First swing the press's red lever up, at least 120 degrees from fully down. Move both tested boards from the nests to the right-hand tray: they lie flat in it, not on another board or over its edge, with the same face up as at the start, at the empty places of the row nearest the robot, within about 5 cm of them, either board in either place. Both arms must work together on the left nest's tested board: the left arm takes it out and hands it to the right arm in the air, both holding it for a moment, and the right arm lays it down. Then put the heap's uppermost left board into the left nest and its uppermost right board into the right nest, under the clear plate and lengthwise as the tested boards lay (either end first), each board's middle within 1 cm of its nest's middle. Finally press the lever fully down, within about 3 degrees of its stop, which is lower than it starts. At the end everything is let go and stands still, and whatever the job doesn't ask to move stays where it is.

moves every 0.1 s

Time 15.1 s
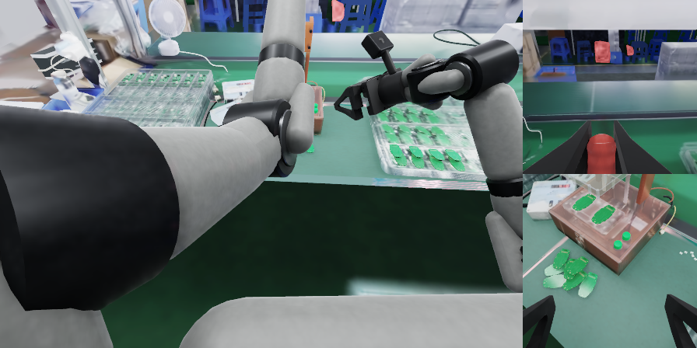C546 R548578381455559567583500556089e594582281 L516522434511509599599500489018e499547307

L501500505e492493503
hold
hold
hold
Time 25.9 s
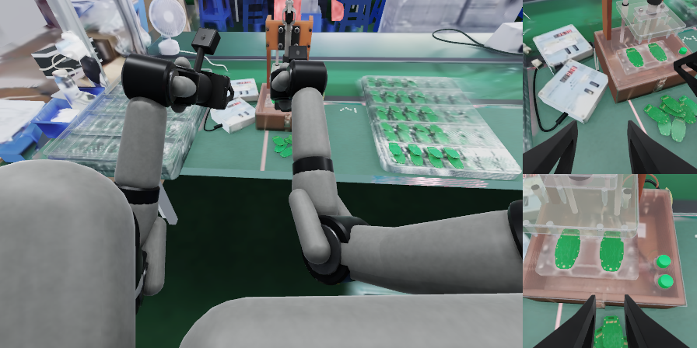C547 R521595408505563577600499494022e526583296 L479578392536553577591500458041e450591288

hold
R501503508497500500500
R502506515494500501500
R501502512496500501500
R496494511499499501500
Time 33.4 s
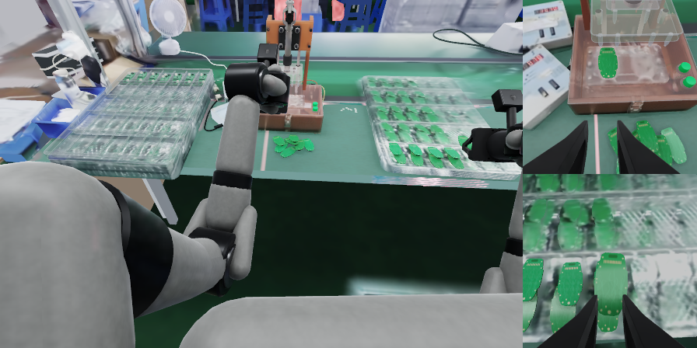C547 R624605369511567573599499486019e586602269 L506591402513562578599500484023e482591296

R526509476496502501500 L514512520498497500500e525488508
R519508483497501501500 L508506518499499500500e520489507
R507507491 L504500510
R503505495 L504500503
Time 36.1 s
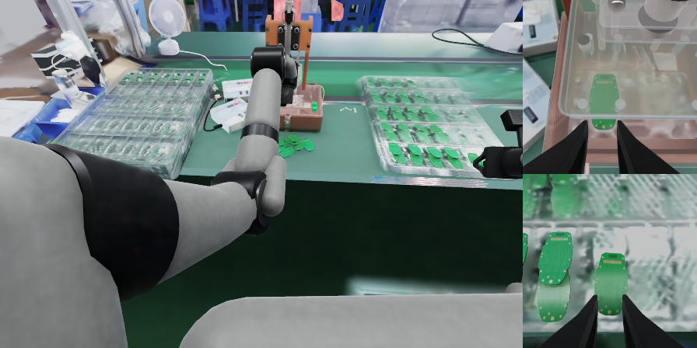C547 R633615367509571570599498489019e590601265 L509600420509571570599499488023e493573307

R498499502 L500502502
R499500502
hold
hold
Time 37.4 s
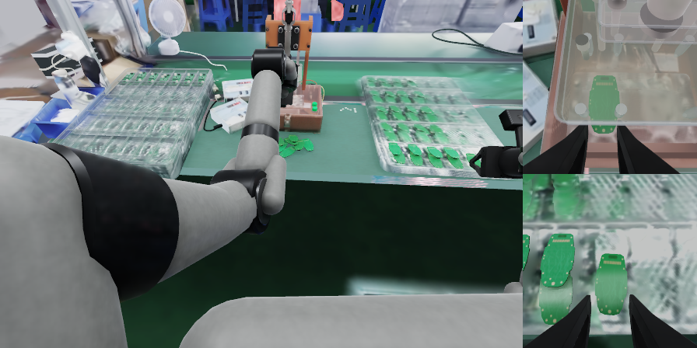C547 R632615367509571570599498489030e590601265 L509601420509571570599499488023e493572308

R500490500 L501505504
R499487498 L501503504
R499487495 L500502504
R500489493 L500501503
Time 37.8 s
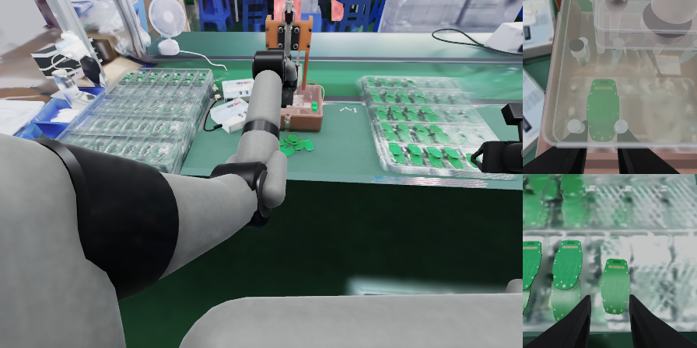C547 R631611367509571570599498490030e590601265 L510602422509571570599499488024e493570308

R501491493
R502493493
R501494493
R501494493
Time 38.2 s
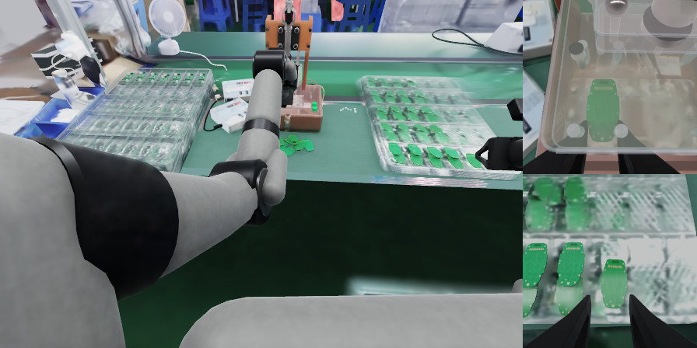C547 R631608366509570571599497489030e591600265 L510602422509571570599499488024e493569309

R501494493
R500497494
R500500495
R501502496
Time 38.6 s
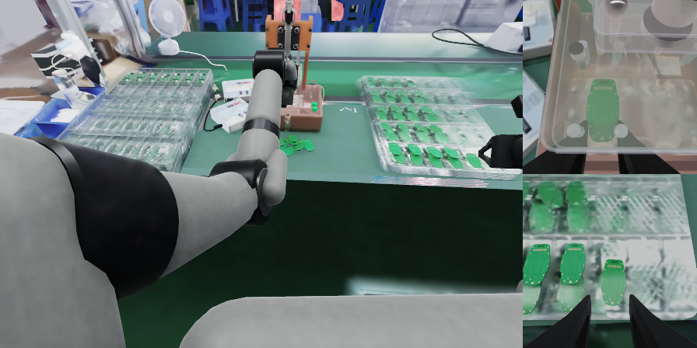C547 R631606365510570571599497489030e592600265 L510602422509571570599499488024e493569309

R501502496
R501502496
R501501497
hold
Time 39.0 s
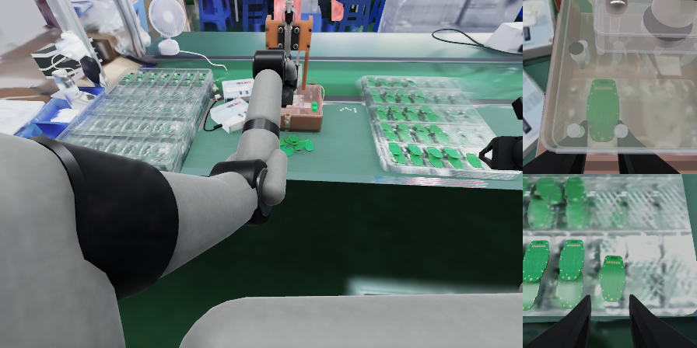C547 R631607364509571570599498489030e593600264 L510602422509571570599499488024e493569309

hold
hold
hold
R496499501500497500513 L500501500500500500491
R492497502500495500513 L500502500500500500491
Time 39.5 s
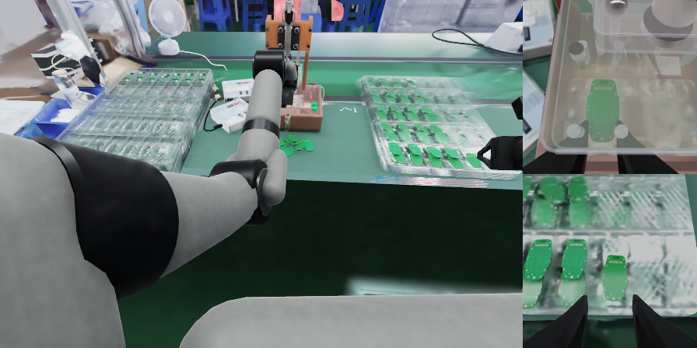C547 R630606364507571570600498491039e593599264 L510602422509571570599499488022e493569309

R487495504500492500507 L500502499500500500493
R483494505501489501500 L500501499500500500493
R480493506501487500500 L500494500502500500493
R478493507501485500500 L500491500504500500490
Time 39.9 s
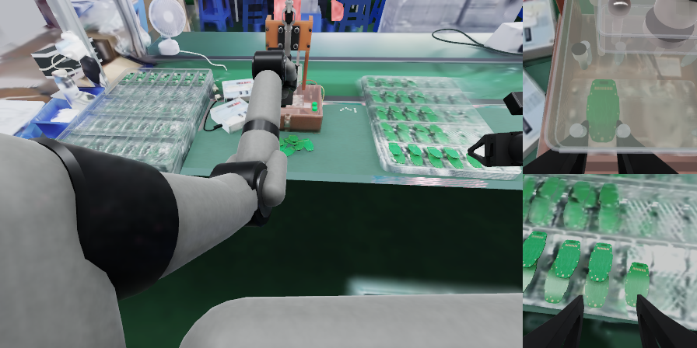C547 R624604366496570571600500506042e597597262 L510601422509570571599499489022e493570308

R476492508501484500500 L501488499506501500490
R473493509501483501500 L501488496507501500490
R472493508501483501500 L499493493507500499490
R473492508502483500500 L498497491507500499490
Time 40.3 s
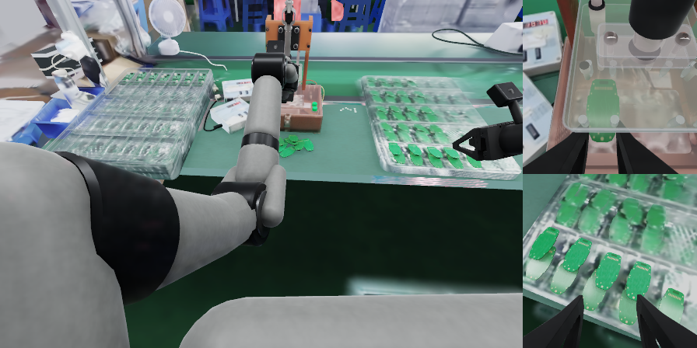C547 R614600369478568570596501529042e601594261 L510596421510562578599500488022e493577305

R474492509502483500500 L498496481504500499490
R473492509501483501500 L497493472
R474492508501484501500 L502490466500507500490
R474487509502483500500 L507492465499514500490
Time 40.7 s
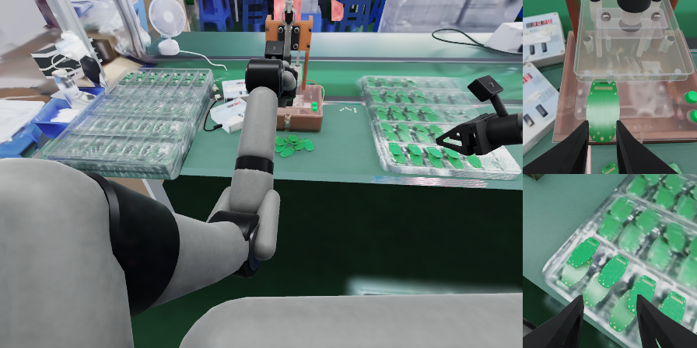C547 R603598371462567563587502550042e604591262 L510592411514559579598500483022e488586299

R474489509502483501500 L511497471499521500490
R475490509502483501500 L514499477500524500490
R474490509502483501500e510485510 L516500481499526501504e458499499
R473489509502483500500e509484511 L518495483500527501500
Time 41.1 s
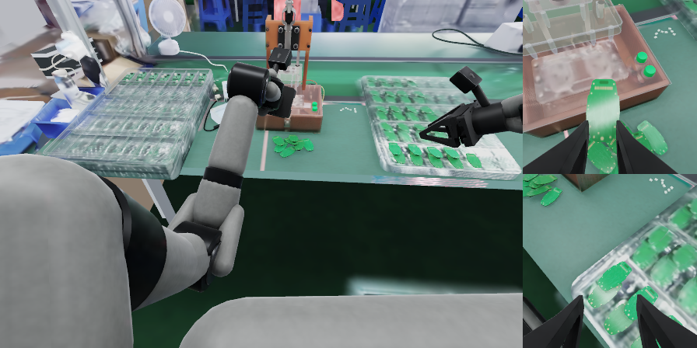C547 R592595374446565553572503569042e607586265 L515593402540561569587498451022e473589297

R474488509502484500500 L518494486501527501490
R473489509502484500500 L518497487501528501490
R470490509502484501500 L518498486500528501504
R467490509502483501500 L518500485500528501500
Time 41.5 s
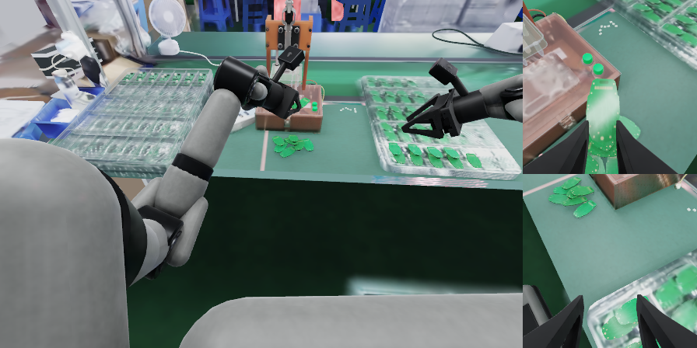C547 R581592377434564541555503584042e609581271 L523591397563560549562499422022e459582299

R465489510503483501500 L517500486500527501490
R463489510503483501500 L517501486499527501490
R463490510502485501500e498482521 L517500485499528501504
R461491510502486501500e497482522 L518498485499528501500
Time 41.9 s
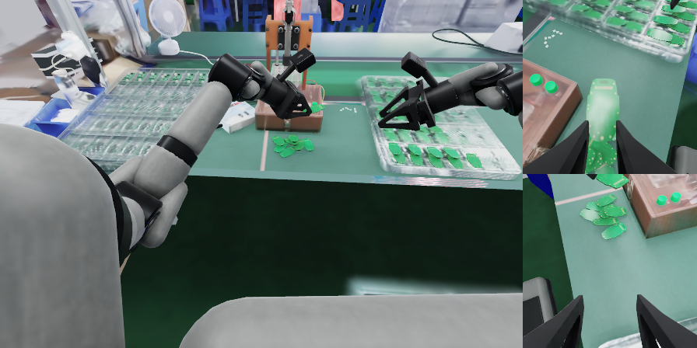C547 R566590379426562525534503594042e608576279 L530592392577560522528500404022e454573302

R466492510503489501500 L518498485500527500500
R471492510503492501500 L517498486500526500500
R473495507502493501500 L517499487500523501500
R476498505502494500500e495491512 L517497488500520501500
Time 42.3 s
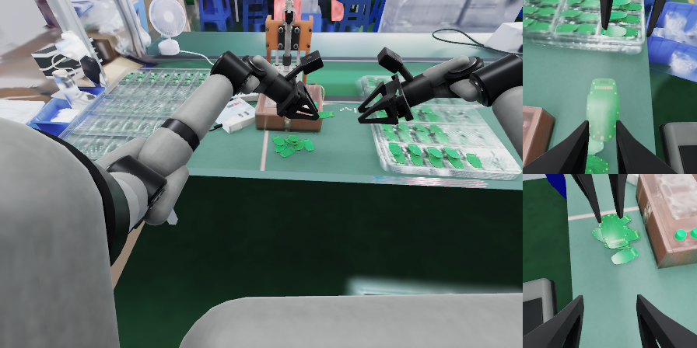C547 R556589382423561518524502597042e605573284 L534592387579561496495500400022e457566307

R482497505502495500500e498489509 L514496490500515500500
R486496505502496500500 L511498492500511500500
R494496504 L507499495500507500500
R496498502 L504499497500503500500e501492503
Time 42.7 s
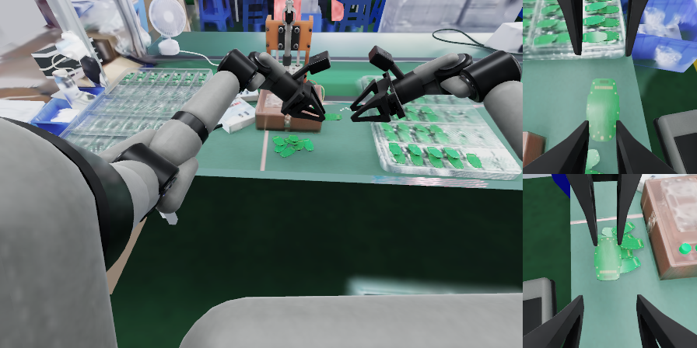C547 R552588383422561515520501598042e605571287 L537592385578561486483500402022e461563309

R496499501 L503498497e499493501
R496499501 L503498498
R496499501
R496499501
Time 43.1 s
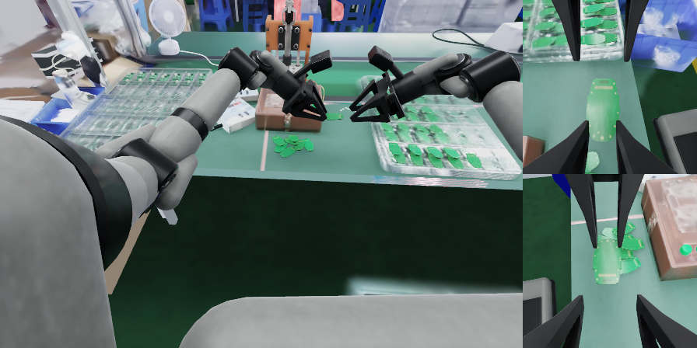C547 R552588383422561515520501598042e605571287 L538591385578561485481500402022e461562309

R497499501
R498499501
hold
hold
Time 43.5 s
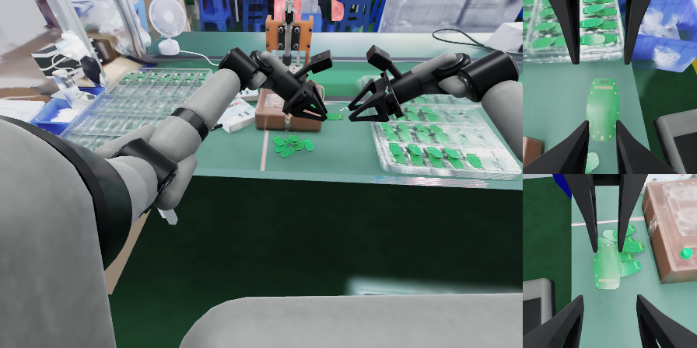C547 R551588383422560515519500598042e605571287 L538591385578560485481500402022e460562309

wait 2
R493501501500501499500
R487503502
R482503501500501499500
R482502501
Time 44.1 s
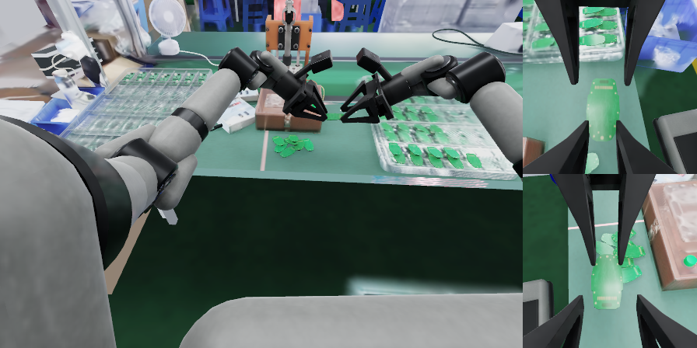C547 R546590384423561516520499598042e603572288 L538591385578560485481500402022e460562309

R484502501
R486504502
R493503502
R498500500
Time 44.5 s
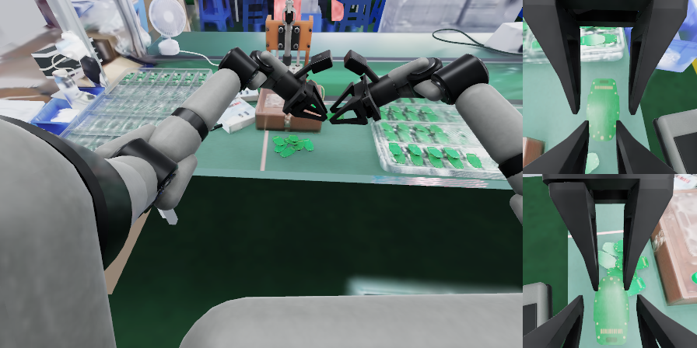C547 R541590384422561516520499598042e601573289 L538591385578560485481500402022e460562309

R502500501
R502500500
R502500500
R502500500
R502500501
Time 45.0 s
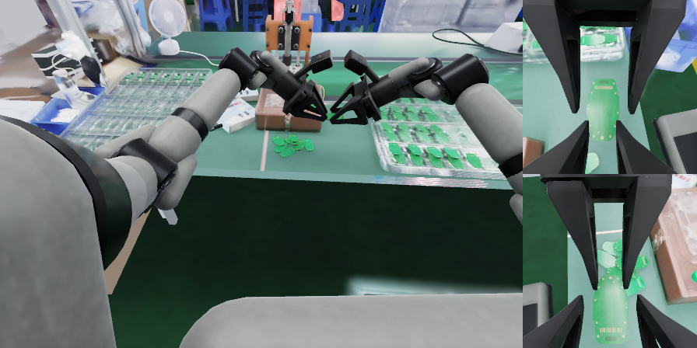C547 R541591384423561516520499598042e601572289 L538591385578560485481500402022e460562309

hold
hold
R501500500500500499475
R501500500500500499475
R500499500500500500488
